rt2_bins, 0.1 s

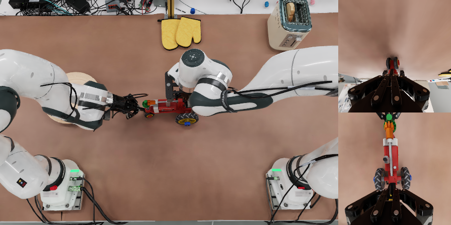R 316 -56 156, 6 0 -100, 100 6 6, 12. L 304 161 74, 5 -74 -67, 100 6 1, 0. Camera -84 15 1045, 36 1 -93, -1 -100 -1

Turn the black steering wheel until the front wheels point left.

0 128 129 128 128 120 129 255 128 128 128 128 128 128 254
